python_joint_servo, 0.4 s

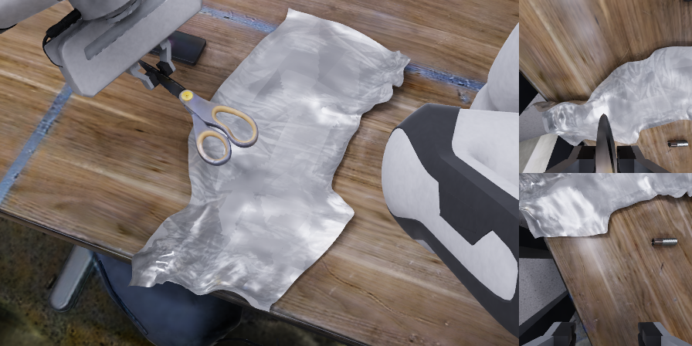R joints 11 -11 7 -146 2 134 -5, 419 -118 256, 0 1 -100, 91 -42 0, 45. L joints 13 12 1 -125 -29 114 9, 489 290 204, -19 -50 -85, 92 -39 2, 14. Camera 51 -12 889, 44 16 -88, 34 -94 0
right.servo_j([0.192, -0.197, 0.117, -2.540, 0.043, 2.346, -0.079])
right.gripper.move(0.045)
left.servo_j([0.219, 0.209, 0.012, -2.178, -0.508, 1.994, 0.152])
left.gripper.move(0.014)

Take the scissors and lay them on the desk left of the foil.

right.servo_j([0.189, -0.205, 0.116, -2.545, 0.035, 2.344, -0.074])
right.gripper.move(0.044)
left.servo_j([0.296, 0.318, 0.078, -2.037, -0.417, 1.901, 0.248])
left.gripper.move(0.000)
